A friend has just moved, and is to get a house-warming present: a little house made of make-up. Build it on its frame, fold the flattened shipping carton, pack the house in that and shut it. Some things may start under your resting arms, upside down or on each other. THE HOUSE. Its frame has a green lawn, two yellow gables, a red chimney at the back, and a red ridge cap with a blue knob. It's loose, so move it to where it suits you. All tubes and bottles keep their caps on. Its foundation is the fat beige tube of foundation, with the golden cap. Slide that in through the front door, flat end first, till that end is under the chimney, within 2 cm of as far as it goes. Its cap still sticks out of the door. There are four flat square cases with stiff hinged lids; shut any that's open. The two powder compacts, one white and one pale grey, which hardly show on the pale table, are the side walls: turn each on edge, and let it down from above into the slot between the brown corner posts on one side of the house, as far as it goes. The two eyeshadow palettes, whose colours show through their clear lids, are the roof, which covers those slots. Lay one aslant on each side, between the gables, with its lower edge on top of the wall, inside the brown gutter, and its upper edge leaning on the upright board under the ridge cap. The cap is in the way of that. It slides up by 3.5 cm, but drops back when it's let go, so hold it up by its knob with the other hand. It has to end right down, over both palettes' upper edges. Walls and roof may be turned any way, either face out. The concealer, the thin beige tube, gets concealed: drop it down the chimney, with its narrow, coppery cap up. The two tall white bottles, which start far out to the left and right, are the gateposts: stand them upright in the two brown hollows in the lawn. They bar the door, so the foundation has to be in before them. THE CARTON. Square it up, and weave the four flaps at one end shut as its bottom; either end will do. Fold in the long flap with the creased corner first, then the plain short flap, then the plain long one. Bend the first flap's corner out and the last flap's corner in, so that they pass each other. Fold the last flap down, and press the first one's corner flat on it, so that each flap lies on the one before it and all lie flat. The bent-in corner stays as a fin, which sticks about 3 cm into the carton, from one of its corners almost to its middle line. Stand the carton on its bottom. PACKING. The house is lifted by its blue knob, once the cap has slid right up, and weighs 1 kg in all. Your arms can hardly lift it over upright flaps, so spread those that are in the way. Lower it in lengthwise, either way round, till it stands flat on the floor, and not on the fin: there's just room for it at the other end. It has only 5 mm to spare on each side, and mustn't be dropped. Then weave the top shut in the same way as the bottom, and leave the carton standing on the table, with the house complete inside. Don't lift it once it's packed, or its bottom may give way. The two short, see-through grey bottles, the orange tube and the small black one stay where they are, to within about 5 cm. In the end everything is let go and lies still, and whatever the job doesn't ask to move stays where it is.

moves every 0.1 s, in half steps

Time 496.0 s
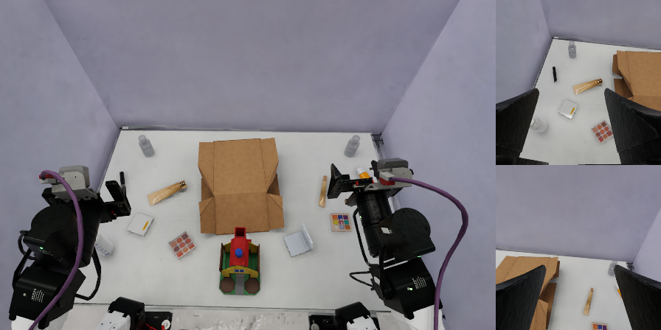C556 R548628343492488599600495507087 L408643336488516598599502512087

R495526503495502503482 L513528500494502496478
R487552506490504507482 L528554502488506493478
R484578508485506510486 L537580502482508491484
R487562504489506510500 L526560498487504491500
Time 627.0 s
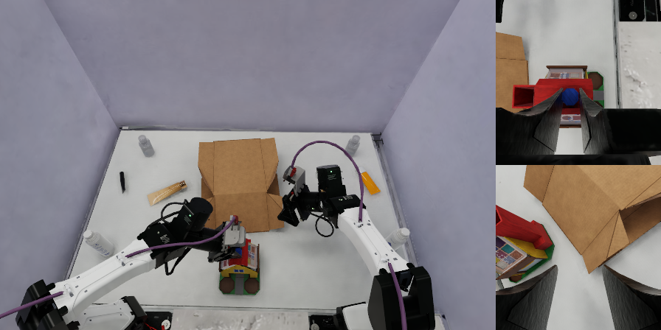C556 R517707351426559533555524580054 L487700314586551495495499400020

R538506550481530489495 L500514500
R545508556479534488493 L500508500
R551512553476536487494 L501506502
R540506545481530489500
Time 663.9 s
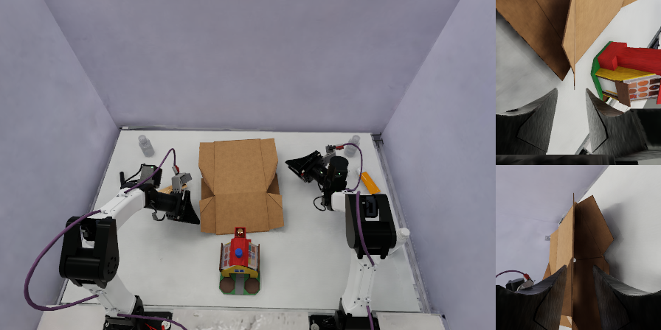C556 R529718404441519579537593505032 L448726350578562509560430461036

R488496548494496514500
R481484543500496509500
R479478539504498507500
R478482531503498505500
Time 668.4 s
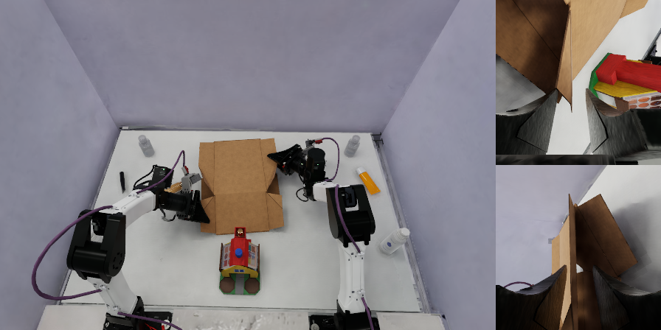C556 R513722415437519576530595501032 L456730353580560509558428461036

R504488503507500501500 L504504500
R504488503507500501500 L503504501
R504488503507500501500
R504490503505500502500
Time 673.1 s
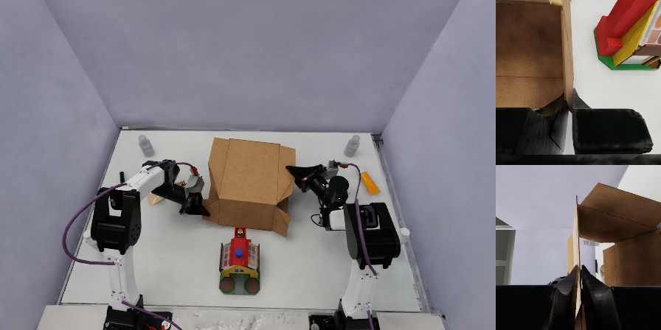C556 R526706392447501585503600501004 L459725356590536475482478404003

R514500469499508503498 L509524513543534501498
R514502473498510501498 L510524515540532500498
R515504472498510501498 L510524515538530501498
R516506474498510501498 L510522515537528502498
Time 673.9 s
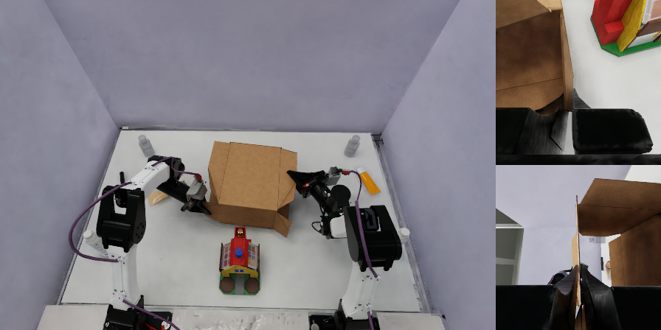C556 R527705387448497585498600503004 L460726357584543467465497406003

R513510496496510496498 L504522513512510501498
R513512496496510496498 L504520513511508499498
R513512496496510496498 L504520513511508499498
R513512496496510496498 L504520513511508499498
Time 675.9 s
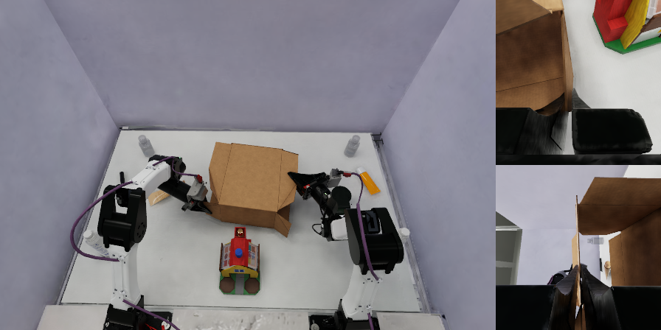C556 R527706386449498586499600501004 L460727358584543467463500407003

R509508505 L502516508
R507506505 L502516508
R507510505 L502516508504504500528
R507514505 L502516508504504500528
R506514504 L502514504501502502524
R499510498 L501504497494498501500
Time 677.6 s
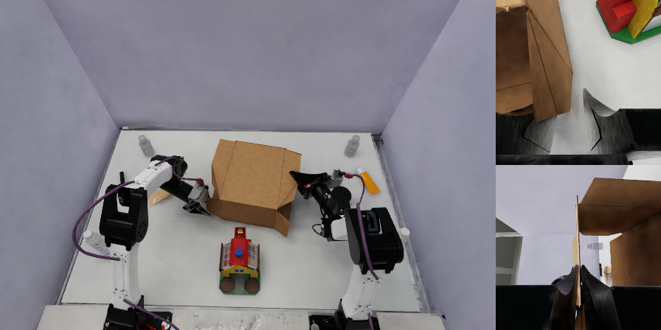C556 R529706387453499589499600500004 L461729360582547467459507409030

R496508496 L501496493486494498500
R496510496 L501496493486494498500
R495510498 L501496493487496497500
R494510496 L501494493488496499500
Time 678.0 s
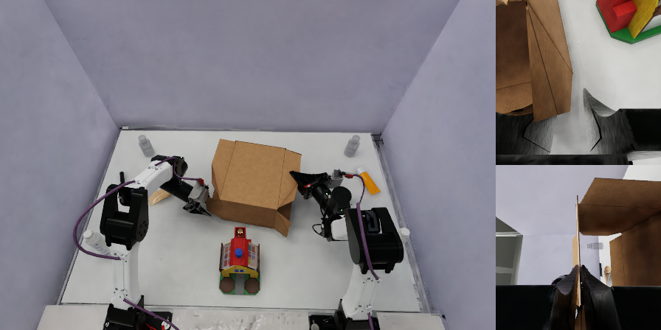C556 R529706387453499588499600501004 L461730360582547467460506409030

R494508496 L501492493490496498500
R495508498 L501490493490496498500
R495510498 L501490493490496498500
R495510498 L501490493492496497500
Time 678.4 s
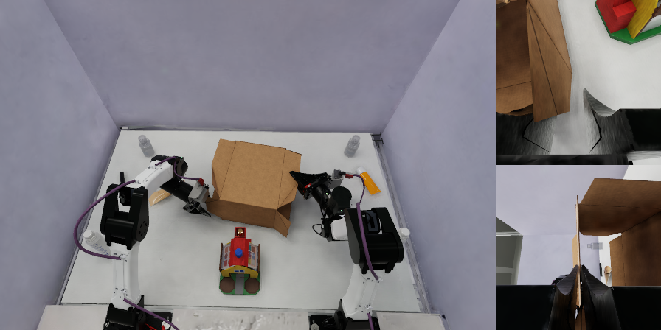C556 R529706387453499588499600501004 L461730359582547467460505409030

R494508496 L501492493492496497500
R494510496 L501492493492496497500
R495510498 L501492493492496497500
R495510498 L501492493492496497500
R494508496 L501492493492496497500
R494508496 L501492493492496497500
R494510496 L501492493492496497500
R495510498 L502494495495496498500
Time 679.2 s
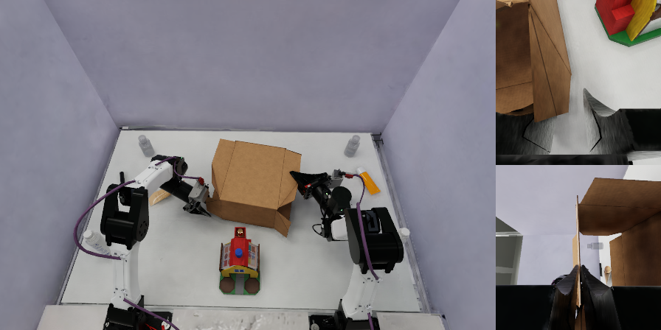C556 R529706387453499588499600501004 L461729359582546466460504408030

R495510498 L500494496
R494510496 L501496497
R494510496 L501496497
R494510496 L501496497
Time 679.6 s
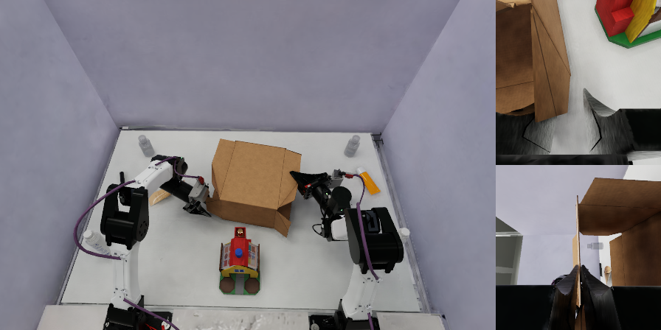C556 R529706387453499588499600501004 L461729359583545466461502408030

R490510489499496498498 L473496509504498512500
R487512482496496497498 L444496521510498524500
R487514482496496497498 L441498520511498526500
R485518478493496499498 L428486522514490529496
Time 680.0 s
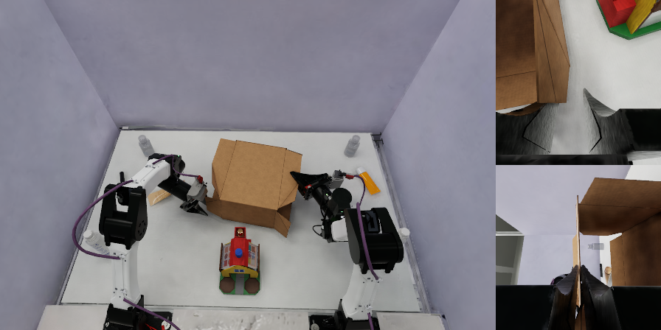C556 R530706386454497589499600502004 L457730361580550468462501407030

R485520474490494498498 L423474516515482530500
R483522470490494498498 L435452503513470522489
R481524467490494498498 L445436496513460513492
R481522471490492498498 L459434494512454505487
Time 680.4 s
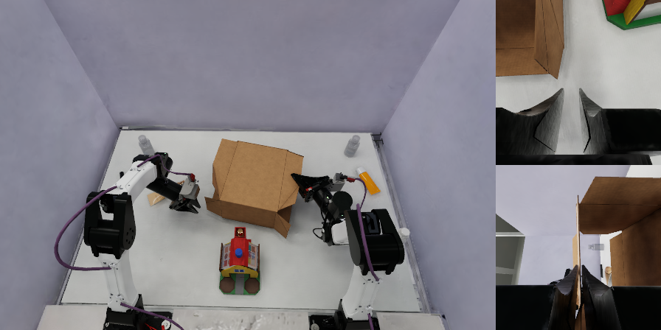C556 R530706384455497589498600503004 L449725359579556477473499404019

R480522478490492498498 L466438495511452499492
R479522484489490496498 L471442496508450494491
R479520484489490496498 L475440495507448488500
R483516493489492496498 L477434494508448480495
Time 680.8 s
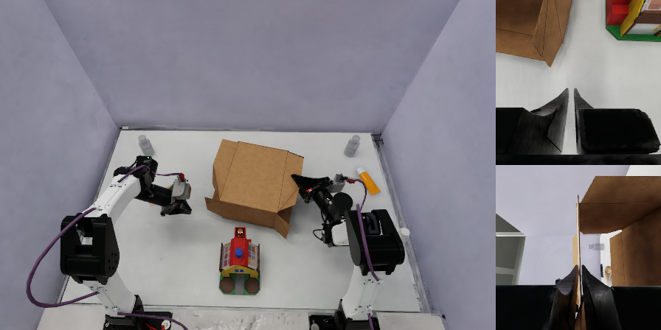C556 R530706384456497590498600503004 L444716354583556498499498400006

R487510500489492496498 L480430492508450476500
R487510500489492496498 L504438496509454473495
R487510500489492496498 L529450499509458473500
R483508497492492497498 L546474513510470479500
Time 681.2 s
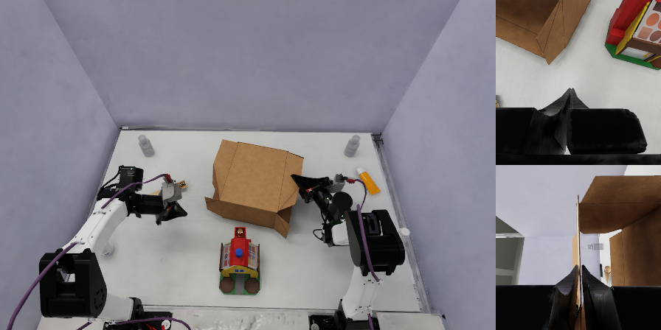C556 R530707384456498590498600501004 L444710348586548516521495402000

R483506497494492496498 L548484530511482486500
R482506495494492496498 L545492542513490491500
R483506497494492496498 L534498541513492496500
R483506497494492496498 L526508534513492498500
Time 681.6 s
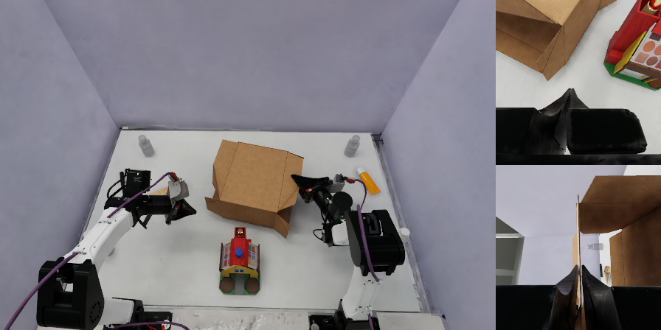C556 R530707384456498590498600501004 L451708350588543520524494403000

R485506496494492496498 L518514531512492501500
R485506496494492496498 L515514530513492503500
R483506497494492496498 L512514530513494503500
R482506495494492496498 L512514530513494505500
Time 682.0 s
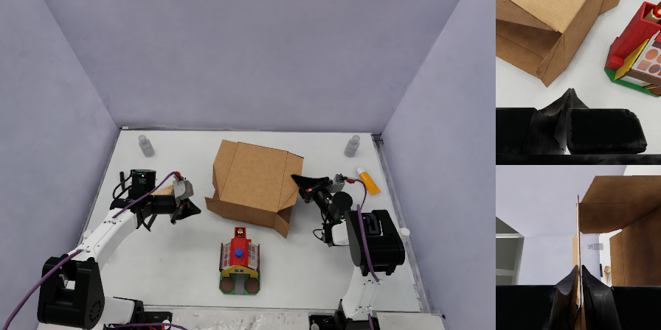C556 R530707384456498590498600501004 L454709351589542520525494403000

R482506495494492496498 L512514528513494505500
R483506497494492496498 L505512524512494505500
R485506496494492496498 L501510524512494505500
R485506496494492496498 L498508523513494505500
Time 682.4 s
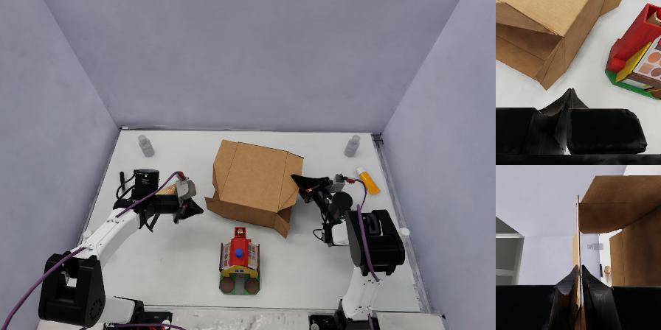C556 R530707384456498590498600501004 L455710352589542520525493403000

R485506496494492496498 L497506521513494505500
R483506497494492496498 L497504521513494505500
R482506495494492496498 L496506520513494505500
R482506495494492496498 L496506520513496505500
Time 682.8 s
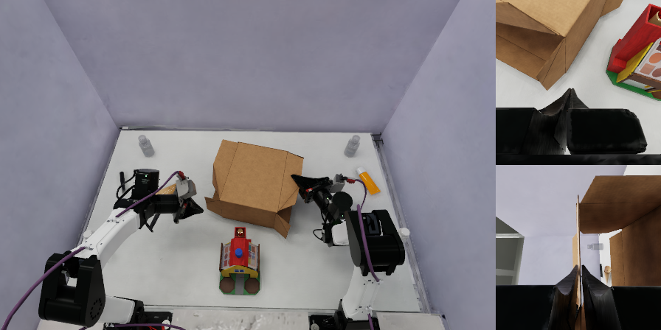C556 R530707384456498590498600501004 L455710352588542520525493404000

R483506497494492496498 L496506520513496505500
R485506496494492496498 L496504520513496505500
R485506496494492496498 L496504520513496505500
R483506497494492496498 L498504519513496505500
R482506495494492496498 L496504520513496505500
R482506495494492496498 L496506520513496505500
R485506496494492496498 L496504520513496505500
R485506496494492496498 L498504519513496505500
R485506496494492496498 L496504520513496505500
R482506495494492496498 L496504520513496505500
R482506495494492496498 L496504520513496505500
R482506495494492496498 L498504519513496505500
R485506496494492496498 L496504520513496505500
R485506496494492496498 L497506517511496504500
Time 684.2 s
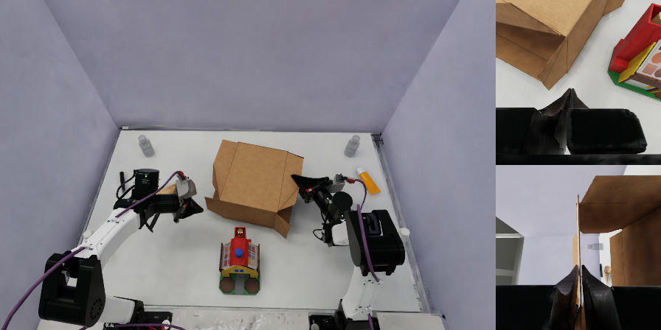C556 R530707384456498590498600501004 L455710353588542521526494404000

R485506496494492496498 L498504514511496504500
R482506495494492496498 L498504514511496504500
R482506495494492496498 L498504514511496504500
R482506495494492496498 L500504513510498502500
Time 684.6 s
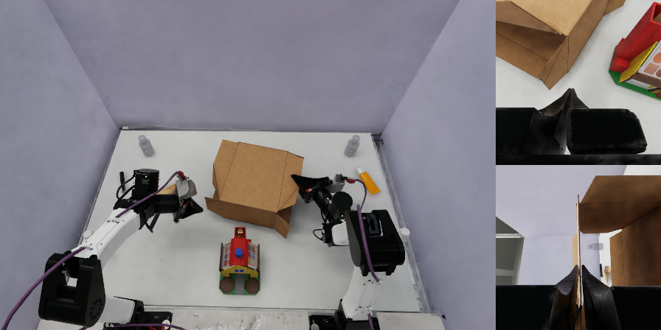C556 R530707384456499590498600501004 L455711353588542522526495404000

R485506496494492496498 L500502513510498502500
R485506496494492496498 L499502512510498502500
R485506496494492496498 L499502512508498503500
R482506495494492496498 L499502512508498503500
R482506495494492496498 L499502512508498503500
R482506495494492496498 L499502512508498503500
R485506496494492496498 L499504512508498503500
R485506496494492496498 L499502512508498503500
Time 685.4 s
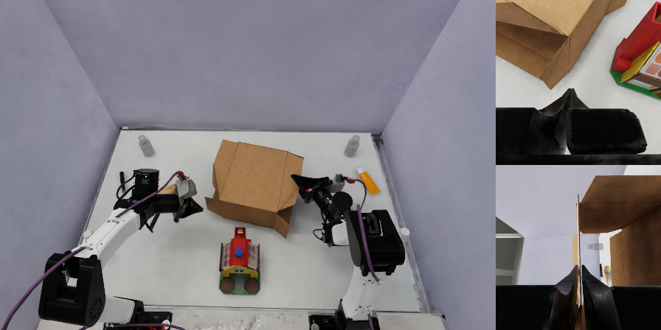C556 R530707384456499590498600501004 L455710353588542523527496404000

R485506496494492496498 L500502509508498503500
R482506495494492496498 L499504507505498502500
R482506495494492496498 L500504504
R482506495494492496498 L500502504
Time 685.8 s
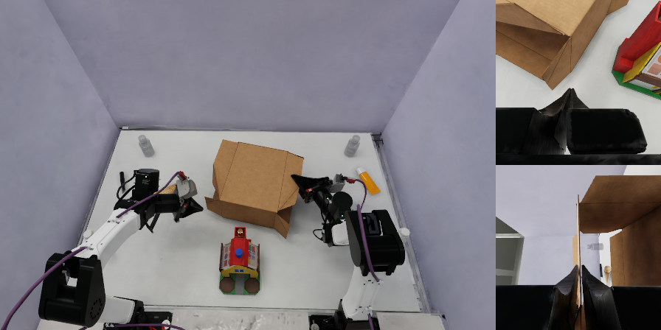C556 R530707384456499590498600501004 L455711354587543523527497404000

R485506496494492496498 L500502504
R485506496494492496498 L500500504
R485506496494492496498 L500500504
R482506495494492496498 L500500504
R482506495494492496498 L500500504
R482506495494492496498 L500500504
R485506496494492496498 L500500504
R485506496494492496498
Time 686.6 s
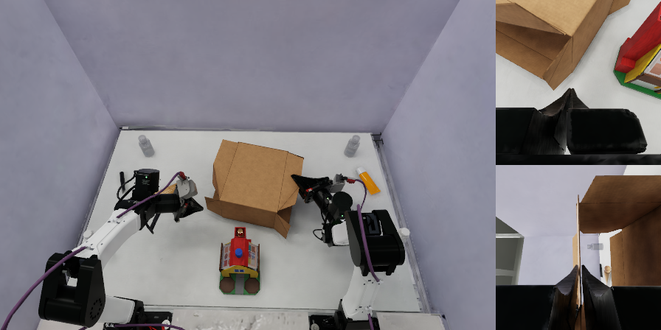C556 R530707384456499590498600501004 L455711354587543524527498404000

R485506496494492496498
R482506495494492496498
R482506495494492496498
R482506495494492496498
R485506496494492496498 L504494507502502499500
R485506496494492496498 L509488513
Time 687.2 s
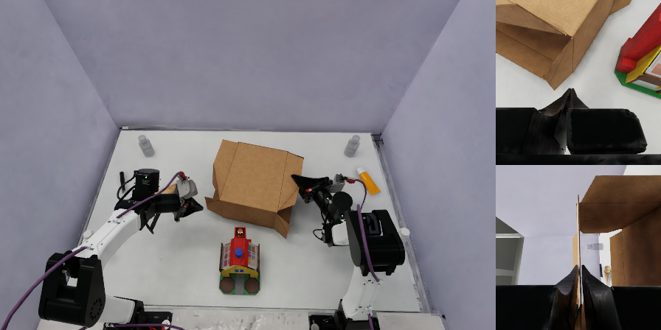C556 R530707384456499590498600501004 L455711355587543525528499404000

R485506496494492496498 L514486524
R482506495494492496498 L518482536
R482506495494492496498 L520474548
R482506495494492496498 L517472552506500499500
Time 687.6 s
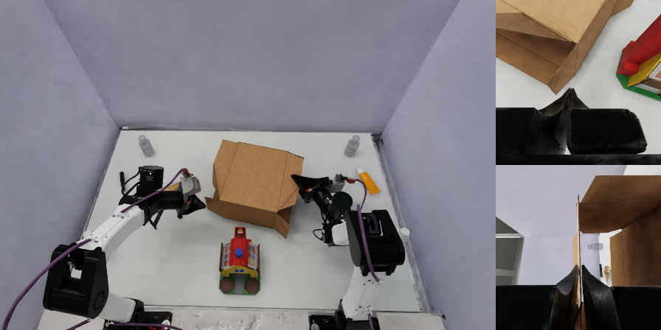C556 R530707384456499590498600501004 L457711358587543523526497404000

R485506496494492496498 L518472554507500501500
R485506496495492498498 L520474553506500499500
R485506496494492496498 L525480550
R482506495494492496498 L529486546
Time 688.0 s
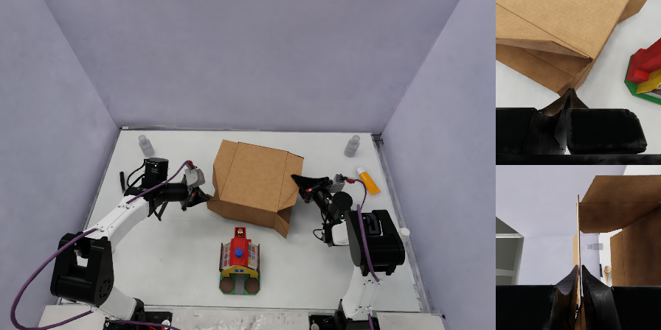C556 R531707384456499590498600501004 L460711363587543523526497404000

R482506495494492496498 L533492539
R482504495495492498498 L537496535506498499500
R482504495495490498498 L537500524508498498500
R482504495495490498498 L537506515508500498500
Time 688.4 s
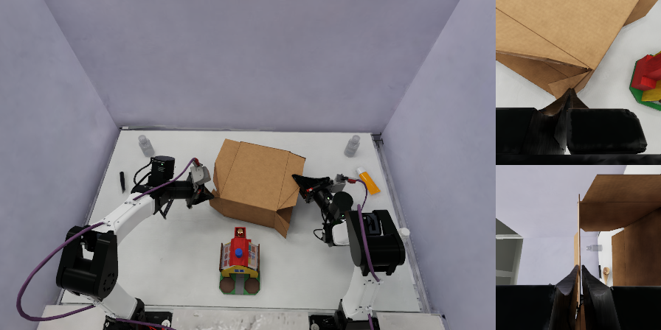C556 R532707384457499590499600501003 L463712366587544524528498404000

R481504494493490499498 L534506510508502498500
R477504494493488499498 L529508504505504497500
R471504492493488499498 L524508499
R469504491493486499498 L522508496501506497500
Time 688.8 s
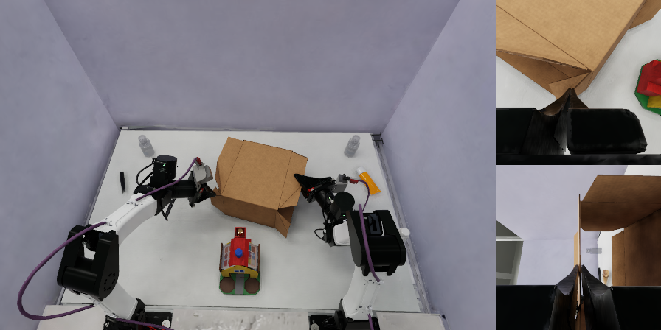C556 R533707385458499591500600501003 L465712368586543527530500405000

R469504491494486501498 L521508494499506498500
R469504491494486501498 L521508494499506498500
R469504491494486501498 L516502505500506500500
R468504489494486501498 L512494519
R466504490494486501498 L512486528502506499500
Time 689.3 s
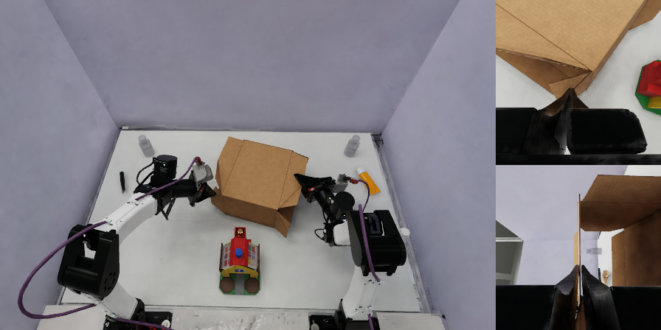C556 R534707385459499591500600501003 L465712369586543527530499405000

R466504490494484501498 L509480536
R462504487494482501498 L507480528502506499500
R460504486494482501498 L506482521504506498500
R459504485494480501498 L504482516507504496500
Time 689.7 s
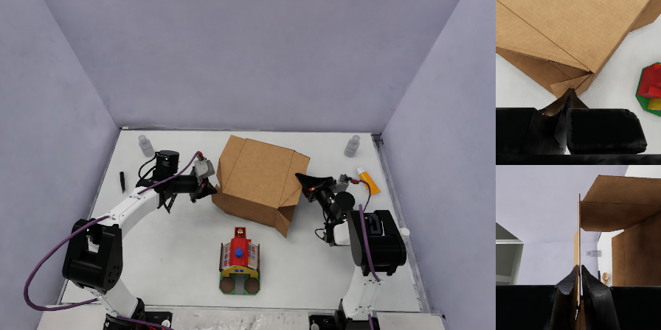C556 R534707385461499592500600501003 L465712371586545525530496405000

R459504485494480501498 L504482516510504497500
R459504485494480501498 L504482516510504497500
R459504485494480501498 L504482516510504497500
R459504485494480501498 L504482516510504497500
R459504485494480501498 L504482516510506497500
R459504485494480501498 L504482516510504497500
R459504485494480501498 L504482516510504497500
R459504485494480501498 L504484513507504496500
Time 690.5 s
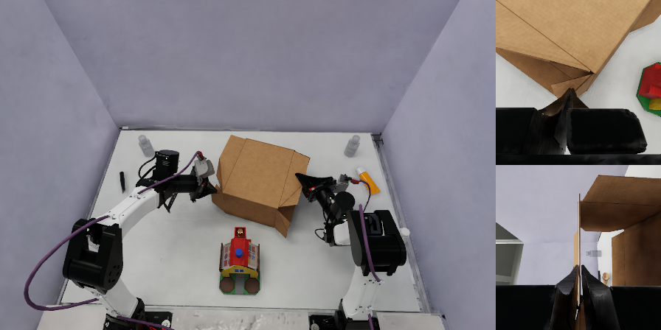C556 R534707385461499592500600501003 L465712371586545525529497404000

R459504485494480501498 L504484513507504496500
R459504485492480502498 L504484513507504496500
R459504485494480501498 L504484513507504496500
R459504485494480501498 L504484513507504496500
R459504485494480501498 L504484512508504498500
R459504485494480501498 L503488505505504497500
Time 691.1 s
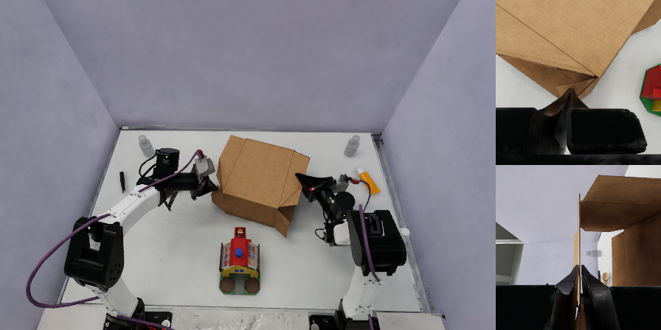C556 R534707385460499592500600501003 L466711373587543525528499404000

R459504485494480501498 L502492499
R462504486494482501498 L501496497
R462504487494482501498 L500496496
R462504487492482502498 L500496496
R462504487494482501498 L500496496
R462504487494482501498 L500498496
R462504487494482501498 L500498496
R462504487494482501498 L500498496
R469504491494484501498 L483490484
R475502495496486500498 L466484472
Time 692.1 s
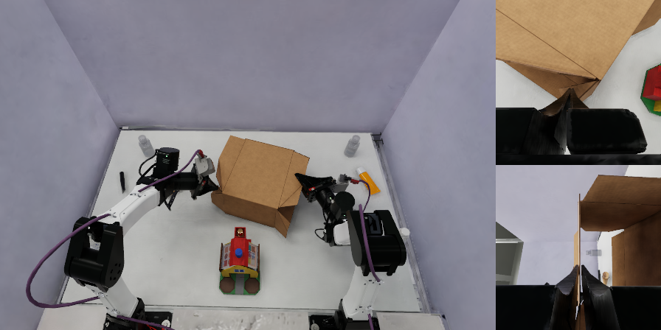C556 R534707385460499592500600501003 L466710373587542524527500404000

R476502496496486500498 L468484471
R481502498498488501498 L459482462
R487502500498490501498 L459486453
R490500503500492500498 L461492448491500500500
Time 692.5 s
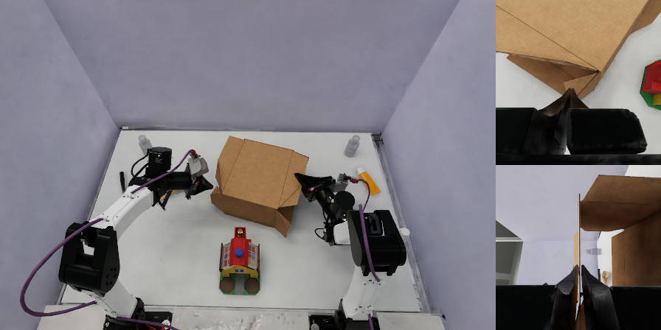C556 R533707385459499591500600502003 L462706372588541525527503404000

R492502502500492500498 L465498452489500501500
R487502504500488500498 L476502461489500501500
R482502504498484501498 L485508465489500501500
R476502505498480501498 L488510468489500501500
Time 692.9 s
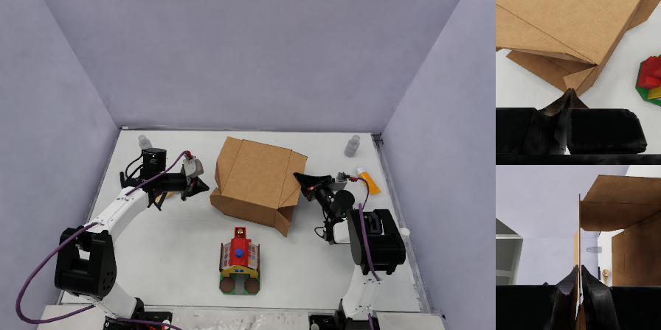C556 R532706386456498590500600502003 L460705370588540525526502404000

R475502503498478501498 L488508470492498502500
R473504504498478501498 L488508472492498502500
R475504503496476500498 L487508473492498502500
R480510501496482500498 L488506475492498502500
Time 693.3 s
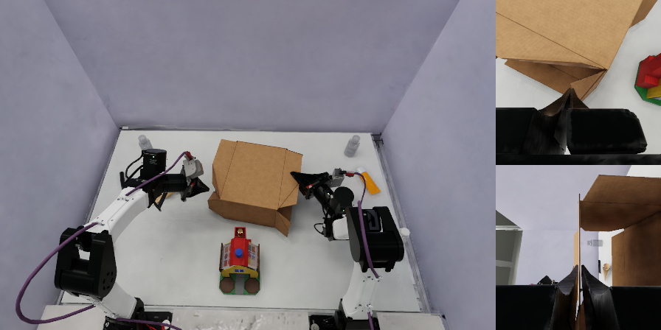C556 R530706387449497586500600504003 L460706369588540524526502403000

R485516501494486501498 L488504475492498502500
R490516498495490503498 L488506475492498502500
R492516497494490501498 L488504475492498502500
R492516497494492501498 L488504475492498502500
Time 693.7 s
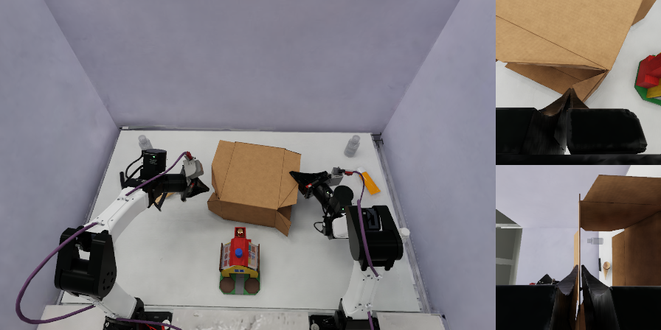C556 R529706387448497585500600504003 L460706369588541524526502403000

R491514495496492500498 L488504475492498502500
R492514497496492500498 L488504477494498501500
R492514497496492500498 L488504477494498501500
R491514495496492500498 L488504477494498501500
R492514497496492500498 L488504477494498501500
R492514497496492500498 L488504477494498501500
R491514495496492500498 L488504477494496501500
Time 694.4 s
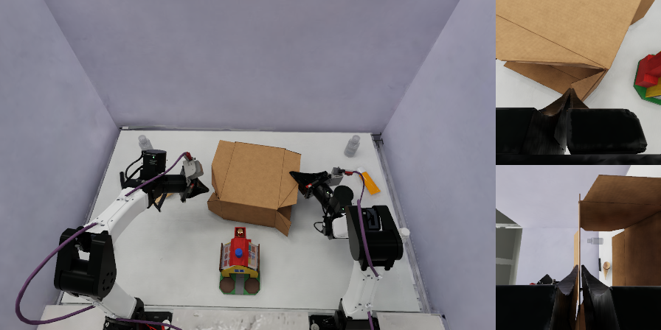C556 R529706387448497585500600504003 L459706368588541524526501403000

R492514497496492500498 L490502480494498501500
R491514495496492500498 L493500486
R492514497496492500498 L496502491
R492514497496492500498 L496504493
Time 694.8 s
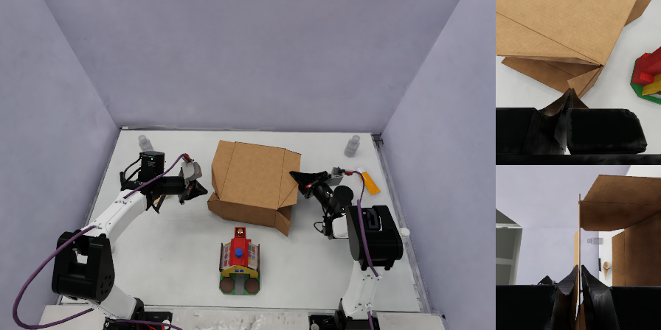C556 R529706387448497585500600504003 L458706367588541524526500404000

R491514495496492500498 L497502495
R491514495496492500498 L497502495
R492514497496492500498 L497502495
R492514497496492500498 L497502495
R491514495496492500498 L497502495
R491514495496492500498 L497502495
R492514497496492500498 L497500495
R492514497496492500498 L498500496
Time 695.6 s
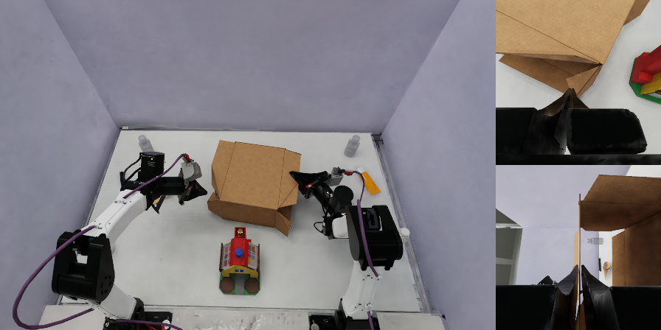C556 R529706387448497585500600504003 L458706367588542524527499404000

R492514497496492500498
R491514495496492500498
R492514497494492501498
R492514497496492500498 L509506500
R491514495494492501498 L519516502503502501500
R492514497494492501498 L524520504
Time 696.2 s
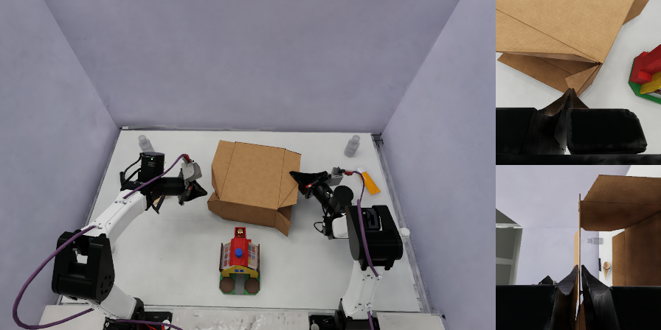C556 R529706387448497585500600504003 L458707366588542524527499404000

R492514497494492501498 L525524505
R491514495496492500498 L527524509
R492514497496492500498 L525530510
R483508493498488501498 L525536505496498502500
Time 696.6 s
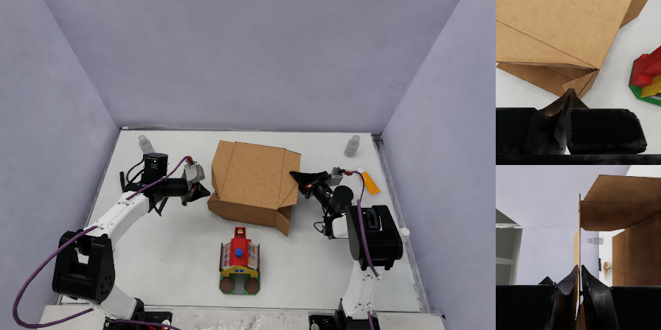C556 R529706387448497585500600504003 L461707366589540523524501403000

R475500490500486500498 L525548501490498503500
R478500491500488500498 L524550499488496504500
R485502496500490500498 L521548501489496505500
R490502498498492501498 L517542503491496504500
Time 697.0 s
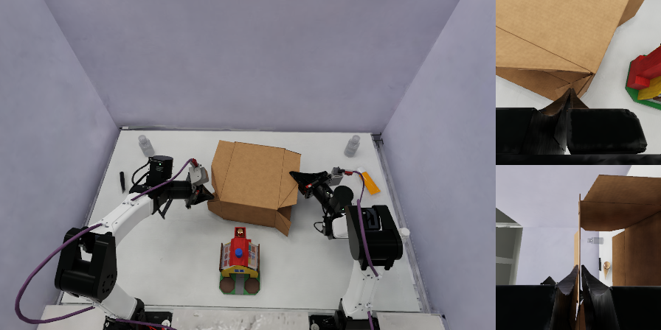C556 R529706387448496585500600504003 L463710364589541520523498403000

R496504500498494501498 L518538505494496505500
R496504502498494501498 L519542502493496504500
R498506501 L520544499494496505500
R496506500498494501498 L517542498493496504500
